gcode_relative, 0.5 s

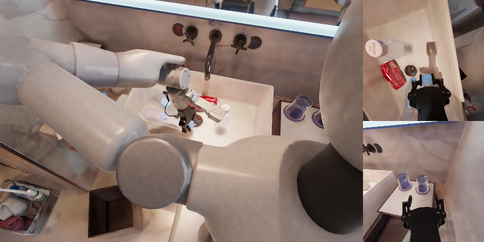R 356 -337 195, 93 22 -29, 23 -97 0, 71. L 291 225 156, 3 -23 -97, -97 22 -8, 31. Camera -95 159 804, 51 13 -85, 24 -97 -1

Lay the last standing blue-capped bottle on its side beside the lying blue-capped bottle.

T2 G91 G1 X1.4 Y13.9 Z-25.9 A7.0 B0.5 C-2.9 S0.0
